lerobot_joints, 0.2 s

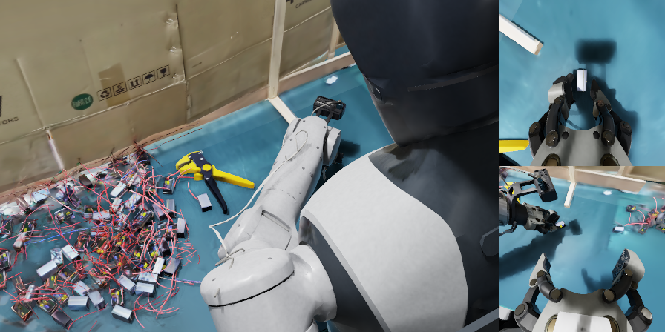R joints -109 -77 124 -132 -52 -28 62, 355 -349 169, 78 21 -60, 25 -97 -1, 121. L joints 41 -109 -36 -44 68 -1 -47, 462 -207 26, 36 -45 -82, -78 -62 0, 28. Camera -280 410 1171, 55 -30 -78, -48 -88 0
{"right_j1.pos": -108.5, "right_j2.pos": -77.5, "right_j3.pos": 123.6, "right_j4.pos": -132.2, "right_j5.pos": -51.6, "right_j6.pos": -27.9, "right_j7.pos": 61.9, "right_grip.pos": 100, "left_j1.pos": 41.2, "left_j2.pos": -109.4, "left_j3.pos": -35.7, "left_j4.pos": -44.5, "left_j5.pos": 67.9, "left_j6.pos": -1.3, "left_j7.pos": -47.1, "left_grip.pos": 24}

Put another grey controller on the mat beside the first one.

{"right_j1.pos": -108.5, "right_j2.pos": -77.5, "right_j3.pos": 123.6, "right_j4.pos": -132.2, "right_j5.pos": -51.6, "right_j6.pos": -27.9, "right_j7.pos": 61.9, "right_grip.pos": 100, "left_j1.pos": 41.2, "left_j2.pos": -107.4, "left_j3.pos": -36.4, "left_j4.pos": -52.0, "left_j5.pos": 67.2, "left_j6.pos": -0.4, "left_j7.pos": -52.8, "left_grip.pos": 24}
